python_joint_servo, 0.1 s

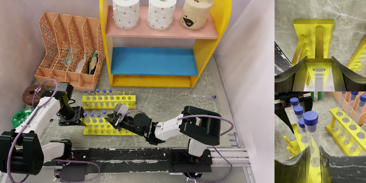R joints 72 96 30 64 7 0, 158 107 140, 43 90 -4, 90 -43 1, 13. L joints -6 67 41 -64 7 -94, 162 234 78, -1 -13 -99, 100 -1 0, 37. Camera -187 2 942, 52 -4 -85, -2 -100 4
right.servo_j([1.259, 1.681, 0.516, 1.116, 0.121, 0.001])
right.gripper.move(0.013)
left.servo_j([-0.104, 1.167, 0.718, -1.113, 0.129, -1.642])
left.gripper.move(0.037)

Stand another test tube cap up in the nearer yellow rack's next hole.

right.servo_j([1.259, 1.826, 0.473, 1.347, 0.122, 0.006])
right.gripper.move(0.000)
left.gripper.move(0.018)
